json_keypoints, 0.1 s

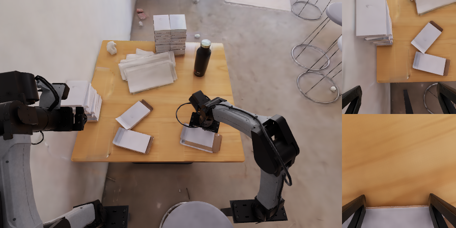R 370 -134 14, 19 -7 -98, -33 -95 1, 84. L 276 352 304, 48 0 -88, -2 -100 -1, 98. Camera -5 48 818, 49 -3 -87, -4 -100 1
{"right": {"points": [347.4, -125.7, 131.7, 387.3, -85.2, 13.9, 353.3, -183.7, 14.5]}, "left": {"points": [218.5, 352.2, 410.0, 274.0, 293.2, 303.6, 277.0, 411.3, 305.2]}}

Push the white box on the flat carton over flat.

{"right": {"points": [338.6, -124.2, 130.0, 376.5, -84.4, 11.4, 342.9, -182.5, 13.1]}, "left": {"points": [218.4, 352.2, 410.1, 274.0, 293.1, 303.8, 277.0, 411.3, 305.5]}}
